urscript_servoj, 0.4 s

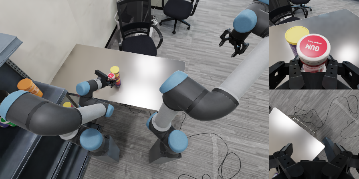R joints -225 -85 65 -70 -90 17, 452 -512 514, 0 0 -100, -88 -47 0, 85. L joints -201 -93 152 -200 -101 9, 434 177 221, 65 -45 -61, -57 -82 0, 43. Camera -160 -2 1124, 49 1 -87, 2 -100 0
servoj([-3.9264, -1.4849, 1.1379, -1.2250, -1.5711, 0.2949]) # right
rq_move(0) # right
servoj([-3.5068, -1.6283, 2.6525, -3.4939, -1.7646, 0.1512]) # left
rq_move(126) # left

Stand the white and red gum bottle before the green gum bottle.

servoj([-3.1115, -1.9533, 2.6540, -3.1506, -1.8320, 0.2143]) # left
rq_move(246) # left
